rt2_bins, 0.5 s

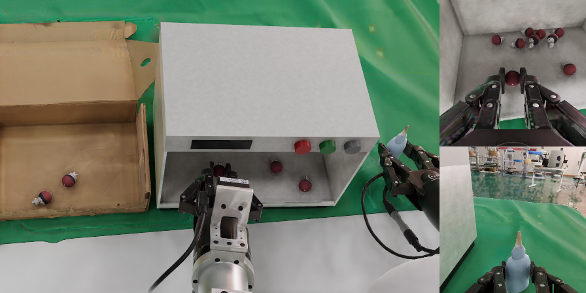R 521 -273 51, 88 12 -45, 16 -99 5, 37. L 461 37 80, 87 -13 -49, -14 -99 1, 19. Camera -3 193 886, 53 -17 -83, -8 -99 14

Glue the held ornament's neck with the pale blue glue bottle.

0 96 138 156 63 125 114 238 101 132 143 121 130 126 243
